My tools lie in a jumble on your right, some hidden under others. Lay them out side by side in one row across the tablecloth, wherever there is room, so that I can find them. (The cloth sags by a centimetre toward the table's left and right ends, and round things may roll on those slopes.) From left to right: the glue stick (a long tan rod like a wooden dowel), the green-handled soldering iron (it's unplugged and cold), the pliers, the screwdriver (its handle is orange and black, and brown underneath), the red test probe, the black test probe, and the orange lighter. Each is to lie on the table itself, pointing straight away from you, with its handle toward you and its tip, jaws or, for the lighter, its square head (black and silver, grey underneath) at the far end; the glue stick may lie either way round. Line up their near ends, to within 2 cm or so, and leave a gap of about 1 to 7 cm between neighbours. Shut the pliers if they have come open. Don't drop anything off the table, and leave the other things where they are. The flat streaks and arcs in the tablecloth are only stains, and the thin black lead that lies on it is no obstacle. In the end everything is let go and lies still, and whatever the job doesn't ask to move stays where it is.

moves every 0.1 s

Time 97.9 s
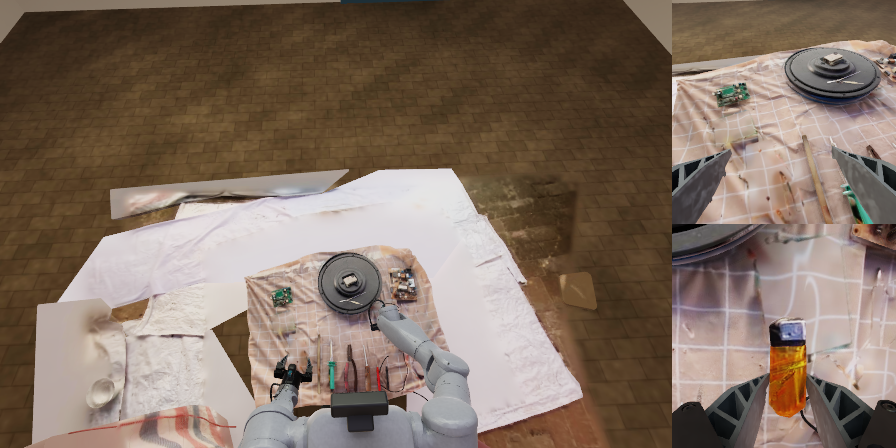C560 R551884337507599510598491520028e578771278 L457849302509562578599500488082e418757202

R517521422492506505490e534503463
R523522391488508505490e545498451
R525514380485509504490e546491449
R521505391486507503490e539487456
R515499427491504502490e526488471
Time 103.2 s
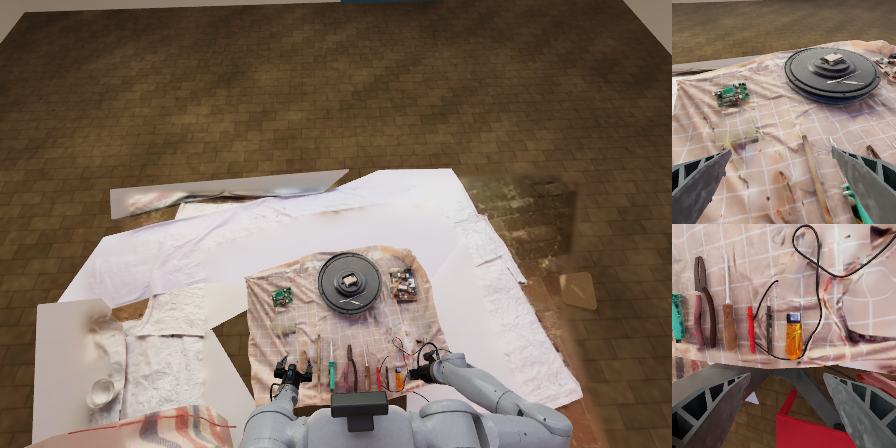C560 R571860284465594499594535505059e622741242 L457849302509562578599500488082e418757202

hold
hold
hold
hold
hold
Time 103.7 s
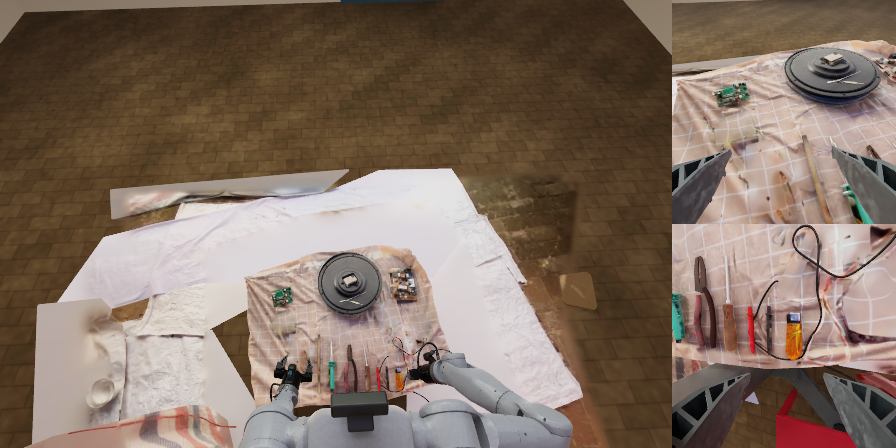C560 R571860284465594499594535505059e622741242 L457849302509562578599500488082e418757202

done
